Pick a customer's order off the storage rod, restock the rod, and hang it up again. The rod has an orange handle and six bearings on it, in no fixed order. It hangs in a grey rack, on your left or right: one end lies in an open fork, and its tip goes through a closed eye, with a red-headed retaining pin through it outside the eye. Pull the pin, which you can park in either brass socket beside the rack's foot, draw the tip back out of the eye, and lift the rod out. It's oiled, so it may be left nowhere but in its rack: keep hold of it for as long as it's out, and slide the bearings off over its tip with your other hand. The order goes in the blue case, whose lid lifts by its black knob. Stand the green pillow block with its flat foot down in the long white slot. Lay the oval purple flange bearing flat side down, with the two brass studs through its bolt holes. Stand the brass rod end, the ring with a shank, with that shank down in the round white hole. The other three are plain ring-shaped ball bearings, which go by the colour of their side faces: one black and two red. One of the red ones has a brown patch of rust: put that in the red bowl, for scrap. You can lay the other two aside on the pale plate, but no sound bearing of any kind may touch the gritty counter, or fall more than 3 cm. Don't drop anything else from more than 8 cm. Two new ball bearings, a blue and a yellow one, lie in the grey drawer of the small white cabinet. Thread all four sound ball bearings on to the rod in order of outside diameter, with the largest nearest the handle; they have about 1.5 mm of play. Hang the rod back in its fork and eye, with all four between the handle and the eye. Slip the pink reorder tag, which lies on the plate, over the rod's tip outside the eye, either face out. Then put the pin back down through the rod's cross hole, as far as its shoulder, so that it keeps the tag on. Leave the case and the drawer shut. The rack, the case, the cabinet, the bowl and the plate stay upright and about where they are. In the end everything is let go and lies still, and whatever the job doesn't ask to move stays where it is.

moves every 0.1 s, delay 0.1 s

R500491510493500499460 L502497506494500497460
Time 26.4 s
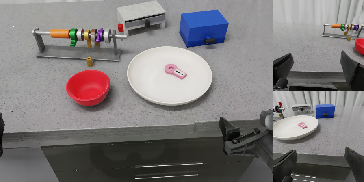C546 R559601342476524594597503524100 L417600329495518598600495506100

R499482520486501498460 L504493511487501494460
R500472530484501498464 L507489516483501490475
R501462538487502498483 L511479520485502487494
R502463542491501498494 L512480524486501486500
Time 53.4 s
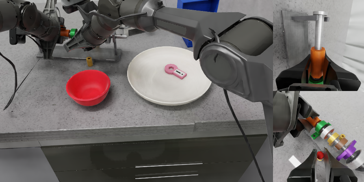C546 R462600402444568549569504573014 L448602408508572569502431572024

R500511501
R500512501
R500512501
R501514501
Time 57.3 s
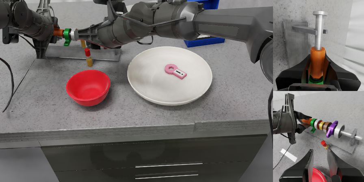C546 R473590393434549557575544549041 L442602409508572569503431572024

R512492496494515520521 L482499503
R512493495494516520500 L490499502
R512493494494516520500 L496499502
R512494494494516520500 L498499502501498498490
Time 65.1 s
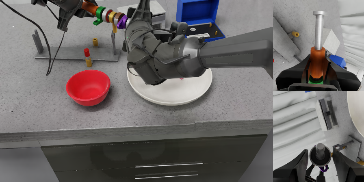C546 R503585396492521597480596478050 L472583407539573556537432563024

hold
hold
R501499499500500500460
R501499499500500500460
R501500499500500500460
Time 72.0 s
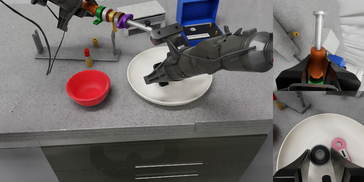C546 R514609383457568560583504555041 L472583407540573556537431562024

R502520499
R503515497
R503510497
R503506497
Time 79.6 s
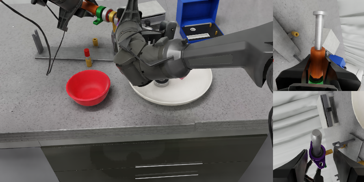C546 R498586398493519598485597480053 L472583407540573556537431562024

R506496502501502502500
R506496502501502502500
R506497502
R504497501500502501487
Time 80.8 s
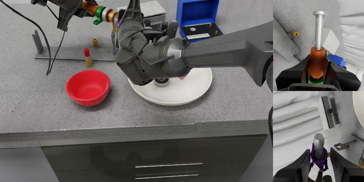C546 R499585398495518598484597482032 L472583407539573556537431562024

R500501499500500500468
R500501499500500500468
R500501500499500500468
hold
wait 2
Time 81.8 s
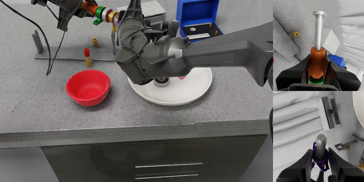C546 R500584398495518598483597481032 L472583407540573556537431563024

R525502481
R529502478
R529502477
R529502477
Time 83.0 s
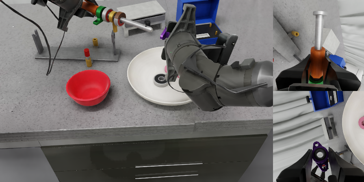C546 R528582383493514599487598485032 L472583407540573556537431563024

R530513523503492479490
R520512521501494484490
R520513524499495484490
R523514529497496482490
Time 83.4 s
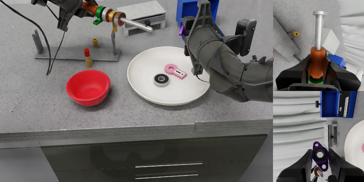C546 R536581390486511598508599490032 L472583407540573556537431563024

R519513524497498487490
R518510527497497486490
R521508531497497485490
R524507536497497482490
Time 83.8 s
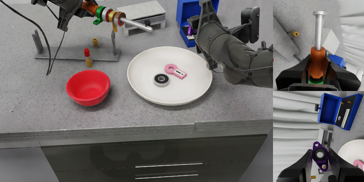C546 R541584396483516597527596489032 L472583407540573556537431563024

R523507536497497482490
R521507534497497482490
R521506533496497483490
R520506532496497484490
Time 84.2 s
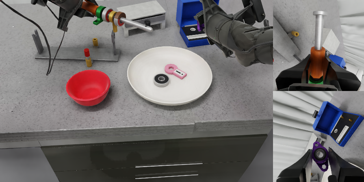C546 R549586408482526595555583488032 L472583407540573556537431563024

R519505532497497484490
R517505530497497484490
R516505529497498484490
R516506528497499484490
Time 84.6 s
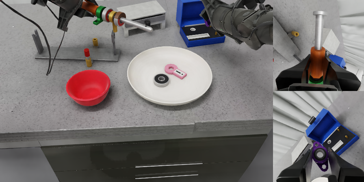C546 R555587417483534593575565490032 L472583407540573556537431563024

R516507527497499484490
R516508526497500484490
R515509525496500484490
R515509524496501484490
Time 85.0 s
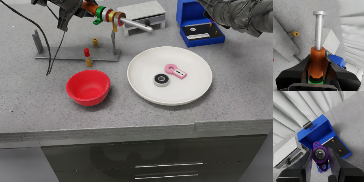C546 R558589424487539591588547492032 L472583407540573556537431563024

R516509523497501483490
R515510522497501482490
R514512521497501482490
R512514517497502482490
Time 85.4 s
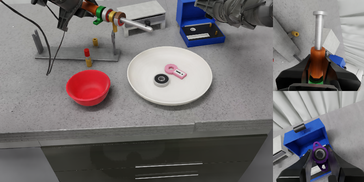C546 R563593433496544590598520495032 L472583407540573556537431563024

R509514512497502485490
R506511508498503490490
R506508505497504496490
R507506503496506501490
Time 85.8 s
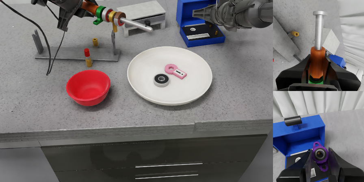C546 R563598437499547588600502500032 L472583407540573556537431563024

R507506501495506502490
R506507499494507504490
R505508499493506504490
R503507499493505505490
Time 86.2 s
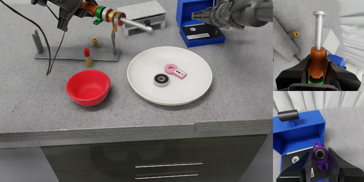C546 R565601437502552585600500498032 L472583407540573556537431563024

R501505499495504505490
R500502500497504505490
R500499500499504506490
R499497501500504505490
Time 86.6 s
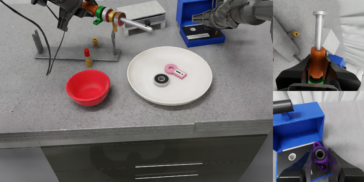C546 R566604436503557582600500496032 L472583407540573556537431563024

R499496501501503505490
R499495501501503505490
R498495501501503505490
R498496501501502505490
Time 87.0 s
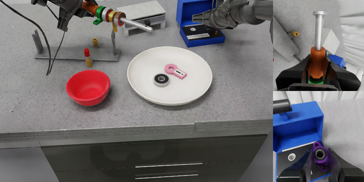C546 R566604436503558582600501495032 L472583407540573556537431563024

R499497500501502503490
R499498500
R499498500
R499498500
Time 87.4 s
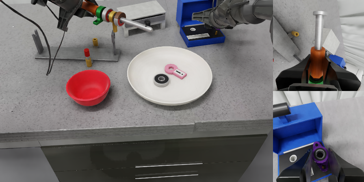C546 R566604437503557582600504493032 L472583407540573556537431563024

R499498500
hold
hold
R498500499500499500490
R497502499500498500490
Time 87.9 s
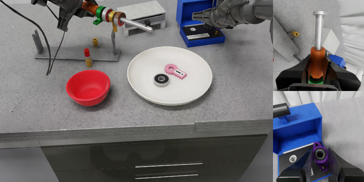C546 R566604437503557582600504493032 L472583407540573556537431563024

R497502499
R497502500
R497502500
R497502499
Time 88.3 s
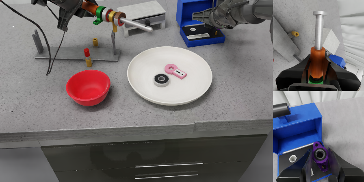C546 R566604437503557582600504493032 L472583407540573556537431563024

R497502499
R497502499
R498502499
hold
hold
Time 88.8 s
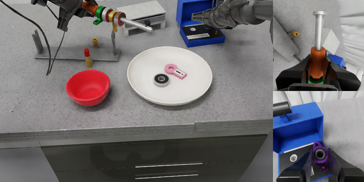C546 R565605437502557582600504494032 L472583407540573556537431563024

hold
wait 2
R500502500499500500490
R499505500
R499507500498500500490
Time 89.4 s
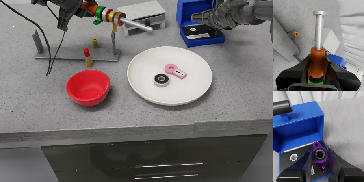C546 R565605436502557582600504495032 L472583407540573556537431563024

R500509501
R501511501
R501513501497500500490
R501514501497500500490
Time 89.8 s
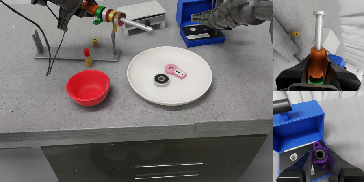C546 R565605436502558582600504495032 L472583407540573556537431563024

R501514501497500500490
R500511501
R500510501
R500510501
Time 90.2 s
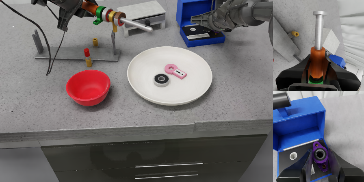C546 R564607436501559581600504495032 L472583407540573556537431563024

R501510501
R501510501
R501509500
R500506500
hold
R500498500
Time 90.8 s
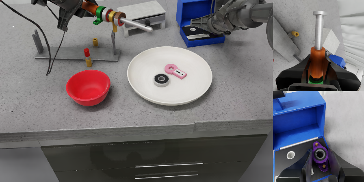C546 R565610436502560580600504495032 L472583407540573556537431563024

hold
R501498500
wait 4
R500499500500500500514
R500499500500500500513
R500499500500500500511
hold
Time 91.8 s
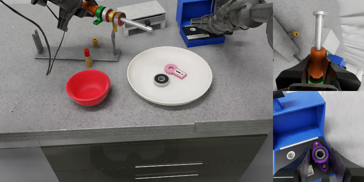C546 R565610436501560580600505494044 L472583407540573556537431563024

hold
hold
R499491498
R498484495
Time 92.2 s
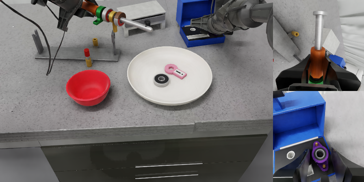C546 R565610436502561579600504495044 L472583407540573556537431563024

R498478493
R498474493
R497457492502494499500
R496442491502488499500
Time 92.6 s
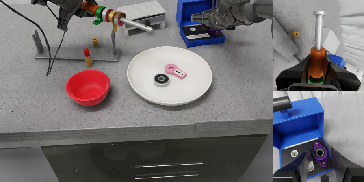C546 R564603434501561579600503496044 L472583407540573556537431563024

R489432488502483499500
R487430486502482500500
R481435482502482500512
R475439479502482500512
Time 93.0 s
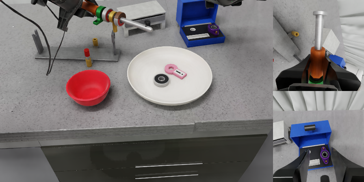C546 R557580430484560578598503517049 L472583407540573556537431563024

R469444477502482501506
R464447475501482501500
R457454473501482502500
R452459471501482502500
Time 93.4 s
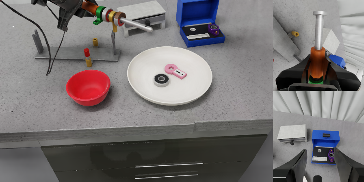C546 R546560421470559574593502537055 L472583407540573556537431563024

R451470474500484503500
R455479477500486503500
R458486480500487503500
R470493488500491503500
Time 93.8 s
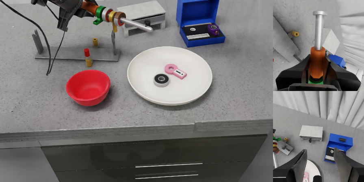C546 R531551411457559569585501552055 L472583407540573556537431563024

R468497489500491504500
R463500487500490504500
R458502485499489504500
R466505489499491503500
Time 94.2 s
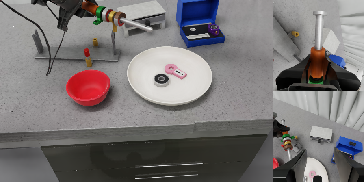C546 R520548405450558565579500561055 L472583407540573556537431563024

R467513491498491503500
R464521491498490503500
R459524490498489504500
R468518495499492504500
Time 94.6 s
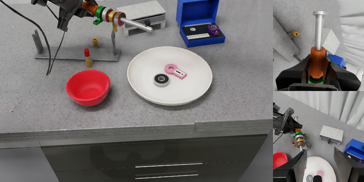C546 R510552399443559558571500570055 L472583407540573556537431563024

R472522498500493504500
R472529499500492504500
R470534500499491504500
R475528501499492504500
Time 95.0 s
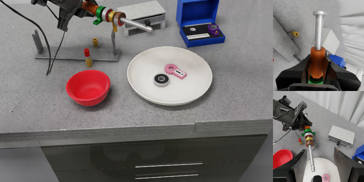C546 R503557397438558553565500576055 L472583407540573556537431563024

R481527503499494504500
R485529506498495504500
R487531507497496504500
R488529507496496503500
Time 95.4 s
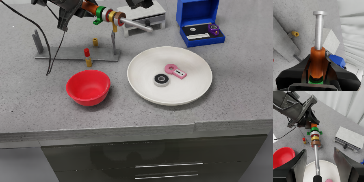C546 R497564395433557548557498582055 L472583407540573556537431563024

R490526506496497503500
R491522506496498504500
R492521505496499504500
R493520505496500504500
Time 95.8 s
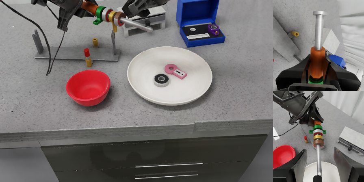C546 R494568395431557544553498585055 L472583407540573556537431563024

R494521505496500504500
R494521505496500504500
R495518505495500504500
R496515505495501504500
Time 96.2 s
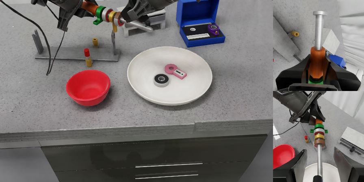C546 R493571395430556543551497586055 L472583407540573556537431563024

R497513504495502504500
R497512504495502504500
R498512504495502504500
R498511504495502504500
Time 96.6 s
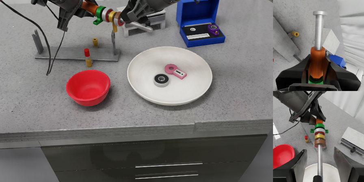C546 R493572395429556543550498586055 L472583407540573556537431563024

R499510503495502503500
R499506502497501502500
R500503501
hold
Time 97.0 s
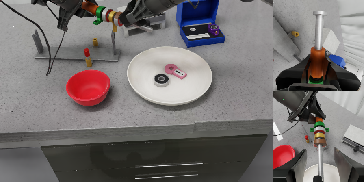C546 R492574396428556542552502586055 L472583407540573556537431563024

hold
hold
hold
R495504502
R491508506
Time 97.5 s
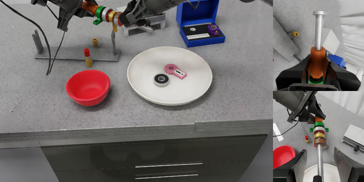C546 R492574397428556542552503585055 L472583407540573556537431563024

R491507505
R490505505
R488502505
R488501505
